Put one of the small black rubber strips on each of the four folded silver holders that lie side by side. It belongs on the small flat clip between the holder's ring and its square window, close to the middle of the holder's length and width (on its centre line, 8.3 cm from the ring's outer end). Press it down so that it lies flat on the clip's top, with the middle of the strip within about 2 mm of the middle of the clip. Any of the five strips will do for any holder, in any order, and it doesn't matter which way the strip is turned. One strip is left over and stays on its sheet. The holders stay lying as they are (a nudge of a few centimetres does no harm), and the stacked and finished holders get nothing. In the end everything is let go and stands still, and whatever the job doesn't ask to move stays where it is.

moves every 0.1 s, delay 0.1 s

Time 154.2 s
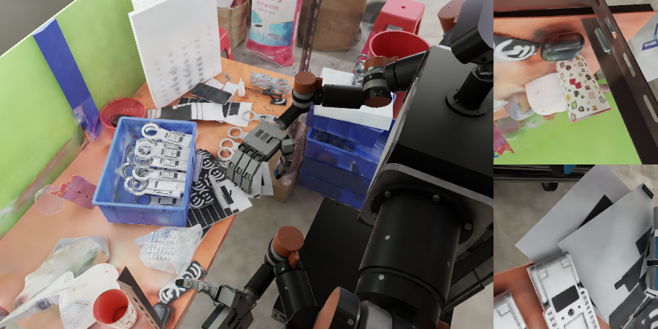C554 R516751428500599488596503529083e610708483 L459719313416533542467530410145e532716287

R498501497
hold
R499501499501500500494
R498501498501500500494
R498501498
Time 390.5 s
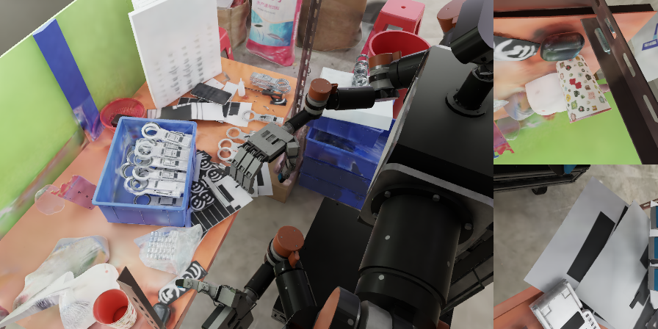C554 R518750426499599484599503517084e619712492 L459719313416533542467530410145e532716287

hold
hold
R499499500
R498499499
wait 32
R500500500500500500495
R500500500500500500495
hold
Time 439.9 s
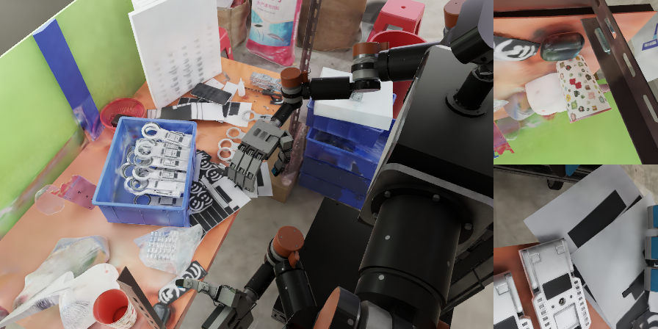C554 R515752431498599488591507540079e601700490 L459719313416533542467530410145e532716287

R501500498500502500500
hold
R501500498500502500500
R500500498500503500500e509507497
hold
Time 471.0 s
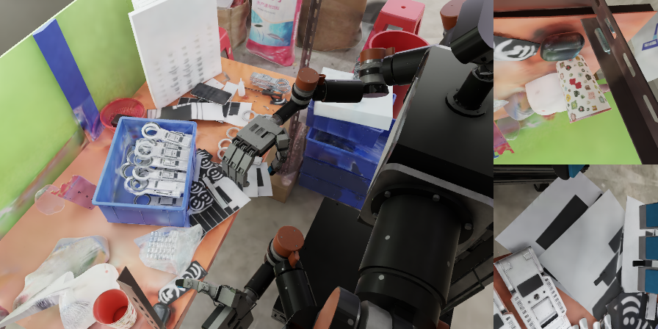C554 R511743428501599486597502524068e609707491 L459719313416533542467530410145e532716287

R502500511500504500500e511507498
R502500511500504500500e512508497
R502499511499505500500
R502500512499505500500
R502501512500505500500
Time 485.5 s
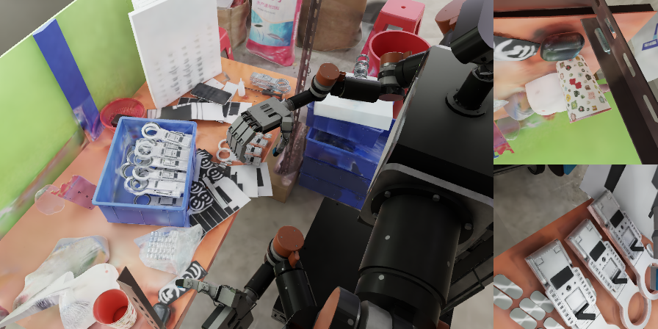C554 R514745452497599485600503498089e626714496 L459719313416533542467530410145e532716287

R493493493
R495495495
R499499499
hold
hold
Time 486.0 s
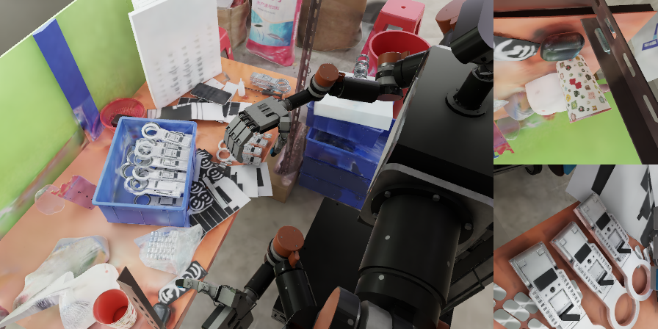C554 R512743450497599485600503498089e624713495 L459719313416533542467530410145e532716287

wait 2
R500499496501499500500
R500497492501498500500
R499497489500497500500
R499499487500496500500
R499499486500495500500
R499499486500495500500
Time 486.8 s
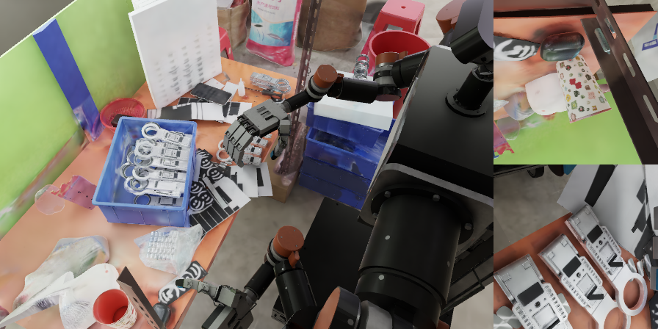C554 R512743444498599486600502504089e621712494 L459719313416533542467530410145e532716287

R499499487501496500500
R499500486501496500500
R499500487500496501500
R499499487500496500500
R499500487500496500500
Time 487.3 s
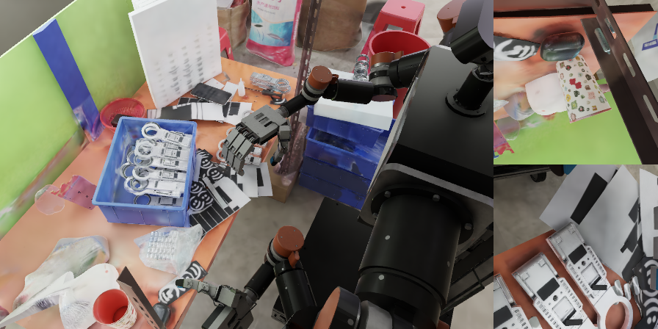C554 R512742437499599486599503512089e617711491 L459719313416533542467530410145e532716287

R498500487501496500500e491497490
R499500488500497500500e492497490
R499499491500498500500
R499501493500498500500
R499503493500497500500
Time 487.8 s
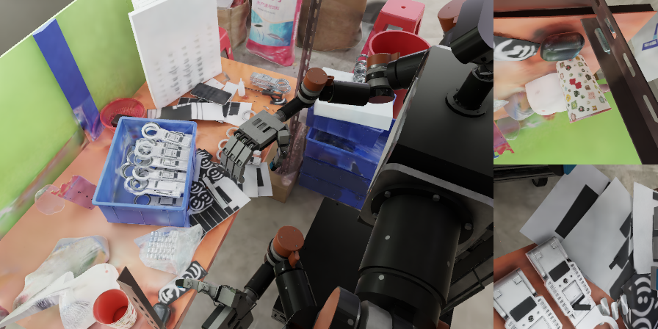C554 R511743432499599487598503517089e613710488 L459719313416533542467530410145e532716287

R499503493
R499503494500498500500
R500503494
R499502495500499500500
R499502496500498500500
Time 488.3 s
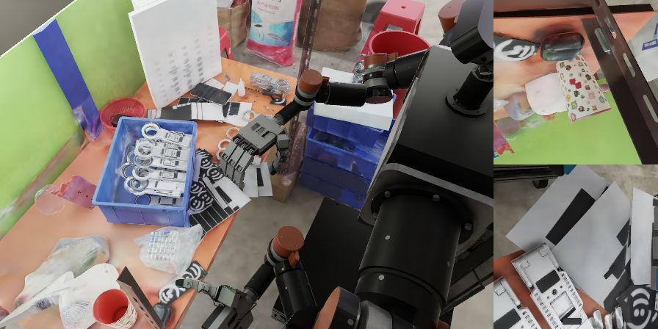C554 R511745429500599487598503521089e611708487 L459719313416533542467530410145e532716287

R500501497
R500502498
R500503499
R500503499
R500503498
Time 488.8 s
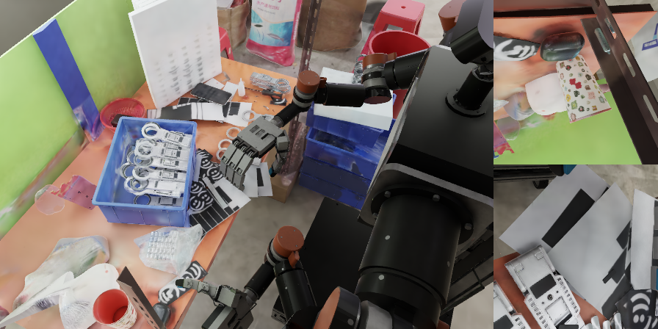C554 R511746428500599487598503522089e610708486 L459719313416533542467530410145e532716287

R500503498
R500503499
R500502499500499500500
R500502499
R499502499
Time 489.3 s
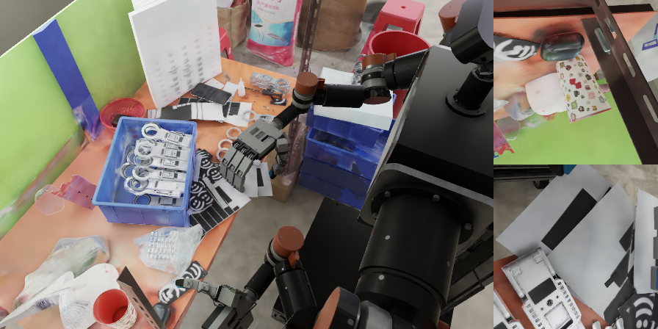C554 R511747427500599487597503523089e609708485 L459719313416533542467530410145e532716287

R500502499
R500501499
R500502499
R500502499
R500502499
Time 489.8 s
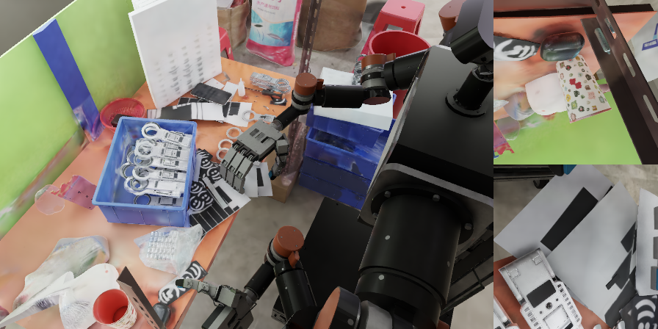C554 R511748426500599487597503523089e609707485 L459719313416533542467530410145e532716287

R500502499
R500502499500499500500
hold
hold
hold
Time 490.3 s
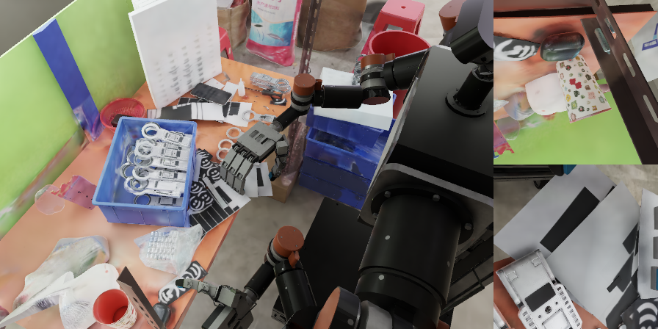C554 R511749426500599487597503524089e608707485 L459719313416533542467530410145e532716287

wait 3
R502500499501498499500
R505500498502496499500
R505501498502496499500
R504502498501497498500
R502503499
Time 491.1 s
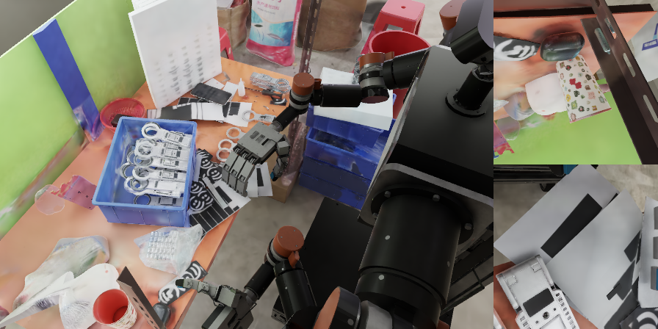C554 R513749425503599489596500529089e607706485 L459719313416533542467530410145e532716287

R500503500
R500502500
R500502500
hold
R500501500
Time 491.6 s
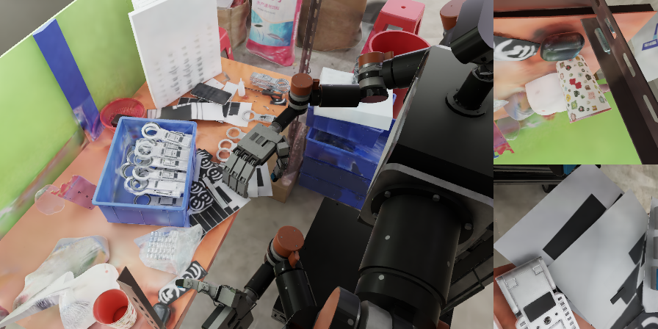C554 R513751425504599489596500529089e607706485 L459719313416533542467530410145e532716287

R502501498500502500500
R503500496500504500500
R505501495500504500500
R505501495500504500500
R505501495500504500500
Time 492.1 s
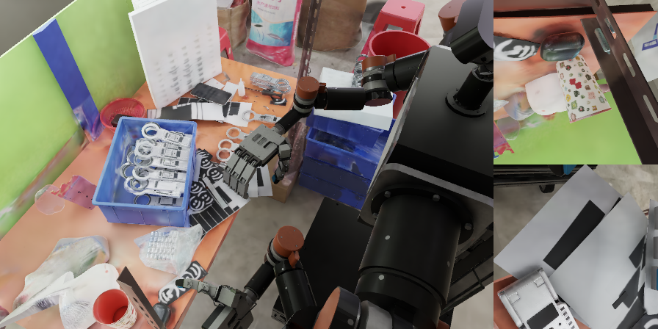C554 R514751423503599489597500523089e611709484 L459719313416533542467530410145e532716287

R505501495500504500500
R503501497
hold
R501498500
R501495500
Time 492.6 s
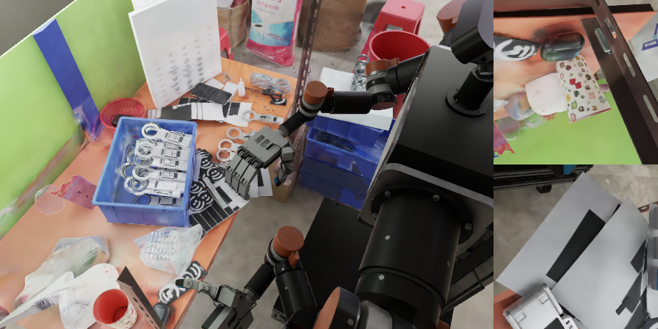C554 R515750422503599489598500520089e615711483 L459719313416533542467530410145e532716287

R499492500500501500500
R498490501500502500500
R497488501501503501500
R496488501501504501500
R496490501500503500500
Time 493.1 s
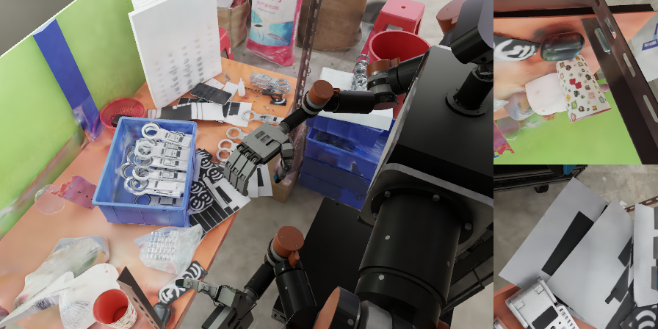C554 R514745423502599489599500515089e616712483 L459719313416533542467530410145e532716287

R498495501
hold
hold
hold
R499504502500497500500
R498508504500493500500
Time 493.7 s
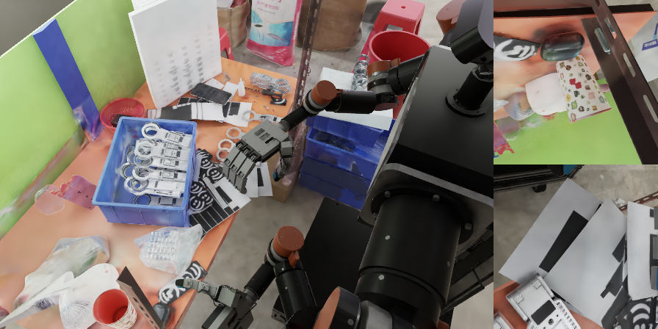C554 R514744423502599489599500516089e615711483 L459719313416533542467530410145e532716287

R497509505500493500500
R497506505500495500500
R498505503500495500500
R499506503500496500500
R499506503499497500500
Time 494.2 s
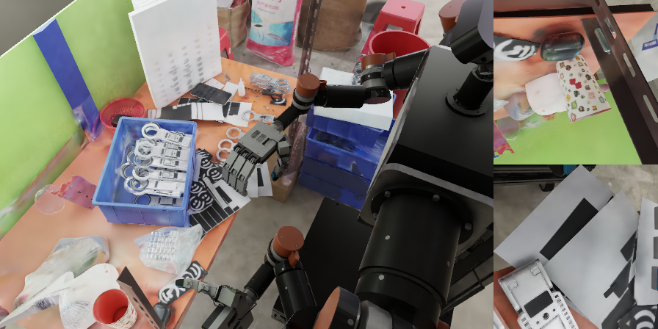C554 R513748425503599490596500526089e609707485 L459719313416533542467530410145e532716287

R499504502499497500500
R499503500
R500504500
R500503500
R500502500
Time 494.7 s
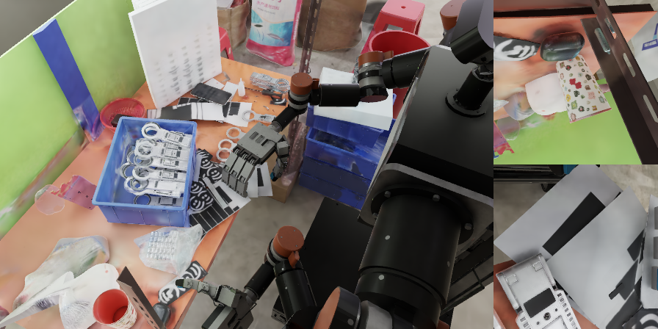C554 R512750426503599489596500529089e606705485 L459719313416533542467530410145e532716287

R500502500
R500502500
hold
hold
R501500498500501500500
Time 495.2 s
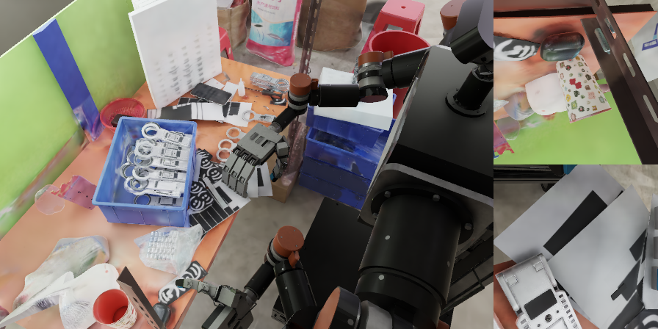C554 R512751426503599489596501529089e606706485 L459719313416533542467530410145e532716287

R502500497500502500500
R503501497500502500500
R503501498500502500500
R503501498
R502501498501502499500
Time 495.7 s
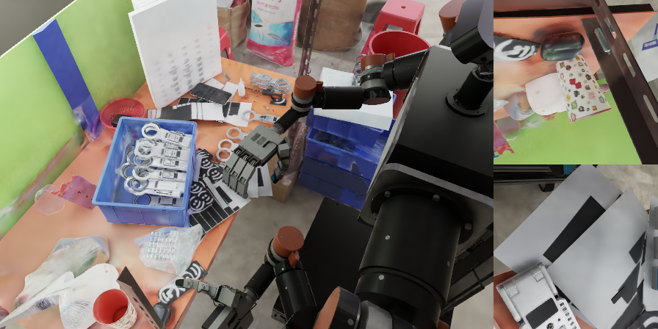C554 R513751424502599489597501526090e609708484 L459719313416533542467530410145e532716287

R502501498
R503501499500501501500
R502501499
R502501498500501500500
R502500498500502499500
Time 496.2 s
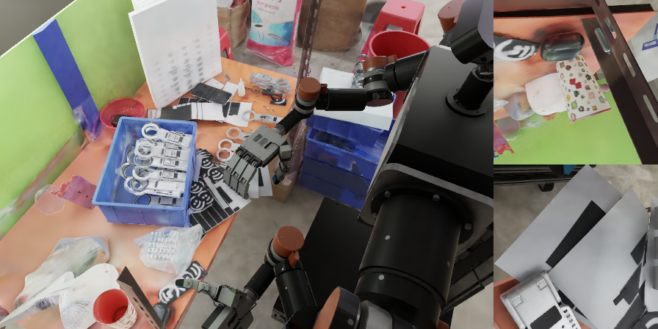C554 R514751424502599489597501523090e612709484 L459719313416533542467530410145e532716287

R502500498
R502501498500501500500
R502501498
R502501498500502500500
R502501499
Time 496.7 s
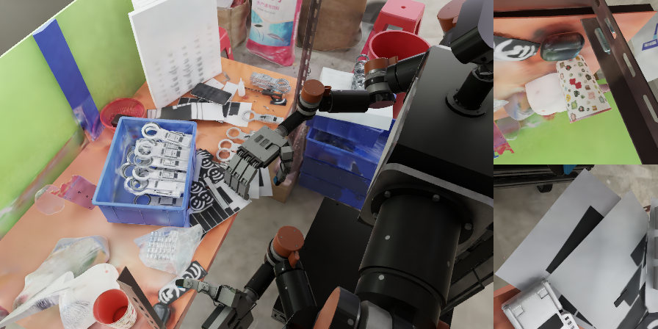C554 R515751423502599489598500520090e613711483 L459719313416533542467530410145e532716287

R502501499
hold
hold
hold
R500499500
R500497500
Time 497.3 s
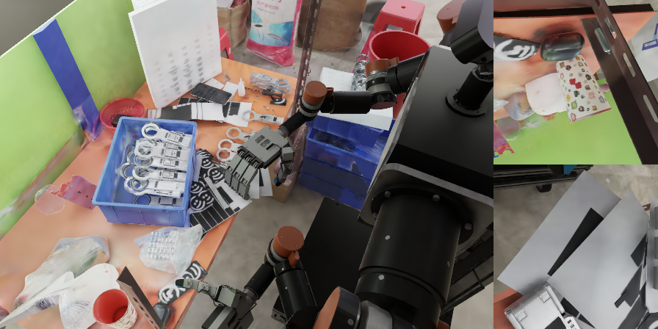C554 R515751422502599489598500520091e615711483 L459719313416533542467530410145e532716287

R500495500
R500493500
R499489501
R499487502
R499486502500501501500
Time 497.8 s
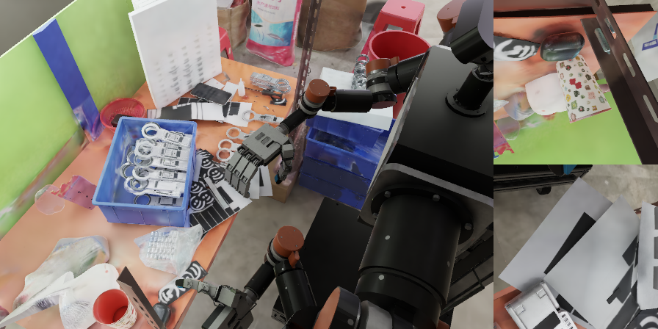C554 R515746423503599489598500520090e615711484 L459719313416533542467530410145e532716287

R499492501
R499493502501501500500
R499489504
R499487505500502501500
R498486505
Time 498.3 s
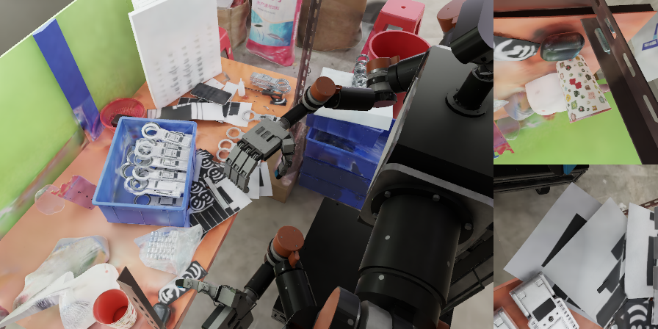C554 R515741424502599489599500517090e616711485 L459719313416533542467530410145e532716287

R499487505500501500500
R498487505501502500500
R499492503
R499493504
R498490508500501500500
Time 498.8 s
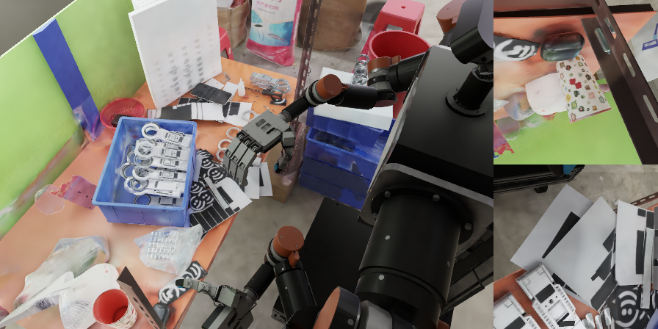C554 R515736426502599489599500515090e616712486 L459719313416533542467530410145e532716287

R498489509500502500500e502501497
R498489509500502501500e502502495
R499488508499502500500
R499488508500502500500
R498489508500502501500
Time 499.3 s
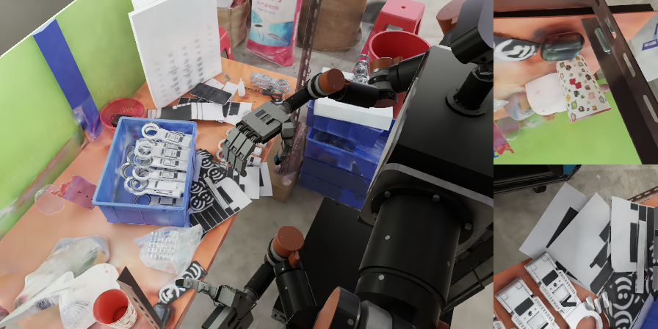C554 R514729431501599489599500511090e616712486 L459719313416533542467530410145e532716287

R499493505
R499494507500502500500
R498493510
R498492511501502500500
R498491511
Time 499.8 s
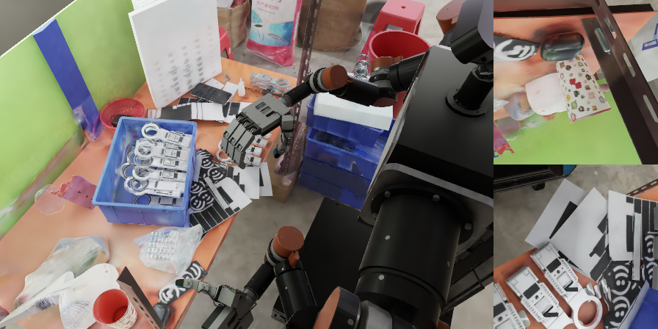C554 R513725435501599489600500508090e617711487 L459719313416533542467530410145e532716287

R498491511500502500500
R498491512
R498491511500502501500
R499494507e500500497
R499496508500501500500
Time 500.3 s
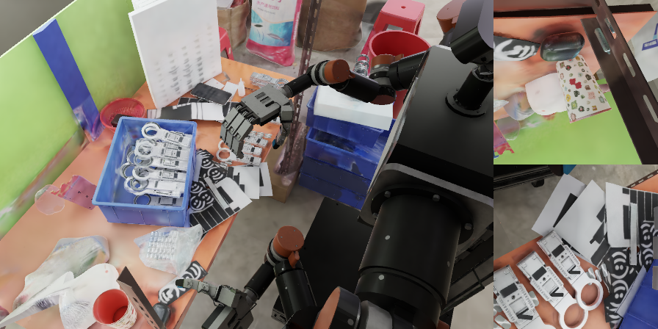C554 R512721440500599489600500505090e616711489 L459719313416533542467530410145e532716287

R499495511500502499500
R499494513
R499494513500502501500
R499494513500503501500
R499494513
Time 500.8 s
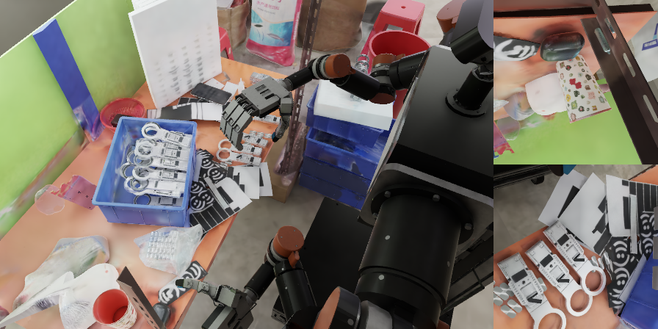C554 R512718447500599489600500501090e617711490 L459719313416533542467530410145e532716287

R499495511501502500500
R499496512e500500498
R500497512500502500500
R500497511
R499498510500502500500
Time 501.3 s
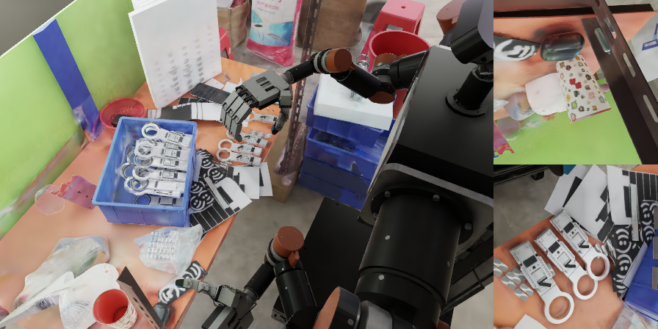C554 R512716453500599489600500498090e617710491 L459719313416533542467530410145e532716287

R499498509
R500498508500502500500
R500498508
R500499507
R499499506500501500500
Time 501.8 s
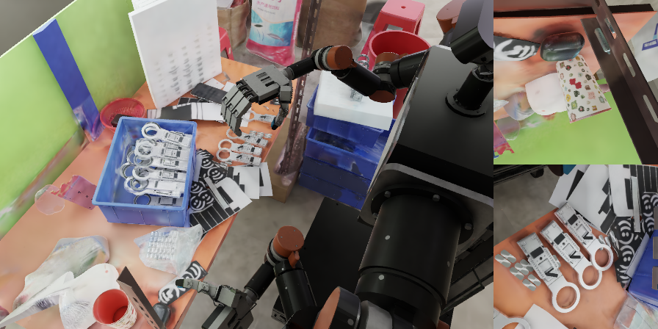C554 R512715457500599489600500495090e617710492 L459719313416533542467530410145e532716287

R499499506e500501496
R500499505501502500500
R500500504
R500500504
R500500504499501500500
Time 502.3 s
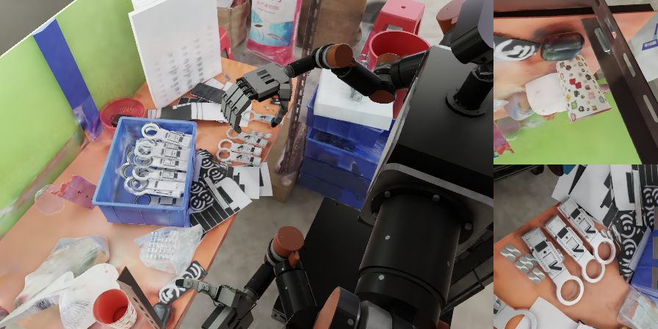C554 R512715460500600490600499493090e618711492 L459719313416533542467530410145e532716287

R500500503
R500500503
R500499503500501500500
R500499503
R500500502
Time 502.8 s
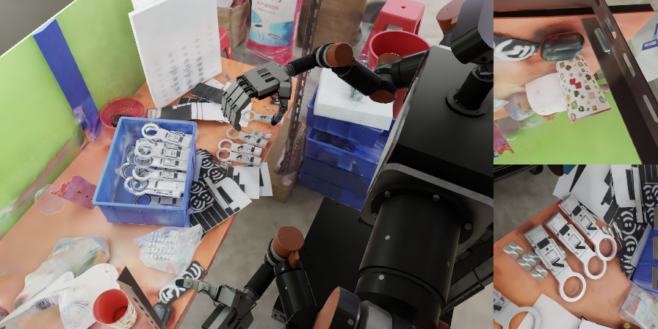C554 R512715461500599489600499491090e618711492 L459719313416533542467530410145e532716287

R499500503
R499500503500501500500
R500500503e501501495
R500500502
R500499502500501500500
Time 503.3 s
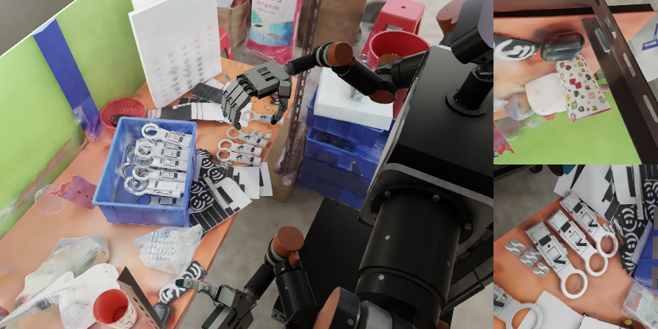C554 R512715462500599489600499491090e618711492 L459719313416533542467530410145e532716287

R500499502
R500500502
hold
hold
hold
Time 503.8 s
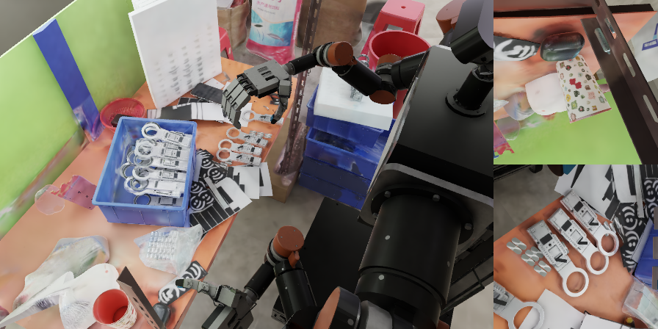C554 R512715463500599490599499490090e618711491 L459719313416533542467530410145e532716287

hold
hold
hold
hold
hold
